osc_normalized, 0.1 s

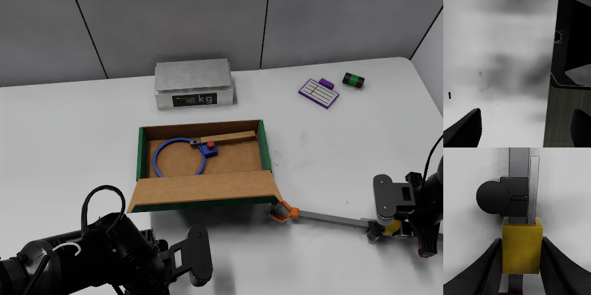R 217 -360 38, 2 9 -100, 97 -23 0, 28. L 144 76 70, 0 -6 -100, -100 -5 0, 69. Camera 12 -8 677, 54 -6 -84, -10 -99 0

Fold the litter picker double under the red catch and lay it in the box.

[0.001, 0.070, -0.019, 0.004, 0.002, 0.141, 0.68, 0.021, -0.137, -0.001, -0.044, -0.002, 0.062, -0.40]
